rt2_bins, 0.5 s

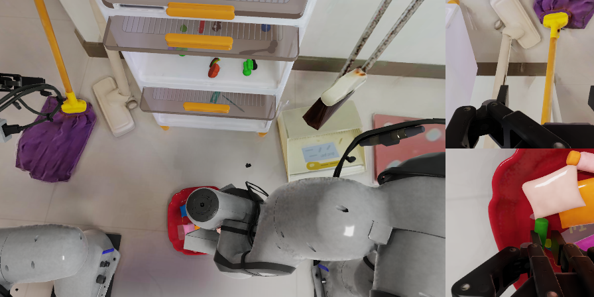R 133 -2 19, 4 -8 -100, 13 99 -7, 19. L 349 440 404, 50 2 -86, 0 100 2, 89. Camera 30 -22 969, 33 2 -94, 7 -100 0

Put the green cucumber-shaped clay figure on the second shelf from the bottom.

0 128 128 178 128 128 128 254 128 128 128 128 128 128 0
